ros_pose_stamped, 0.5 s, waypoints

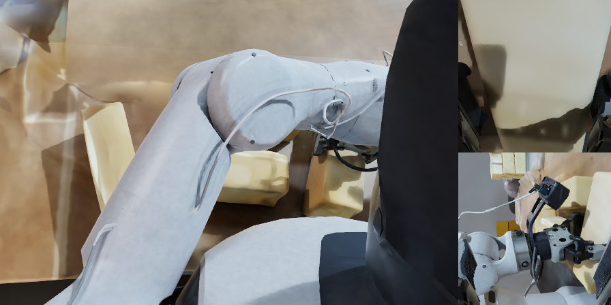R 374 -349 250, 56 80 -23, 0 -28 -96, 109. L 346 -212 79, 16 -9 -98, -31 -95 4, 97. Camera 11 200 847, 39 -21 -90, -8 -98 20
right_pose: {position: {x: 0.3741, y: -0.3492, z: 0.2503}, orientation: {x: -0.764, y: 0.175, z: -0.231, w: 0.576}}
right_gripper: {position: 0.1085}
left_pose: {position: {x: 0.3457, y: -0.2123, z: 0.0794}, orientation: {x: 0.984, y: -0.155, z: 0.085, w: 0.033}}
left_gripper: {position: 0.0970}

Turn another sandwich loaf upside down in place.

right_pose: {position: {x: 0.3741, y: -0.3492, z: 0.2504}, orientation: {x: -0.764, y: 0.175, z: -0.231, w: 0.576}}
right_gripper: {position: 0.1097}
left_pose: {position: {x: 0.3442, y: -0.2098, z: 0.1272}, orientation: {x: 0.983, y: -0.158, z: 0.083, w: 0.032}}
left_gripper: {position: 0.0975}
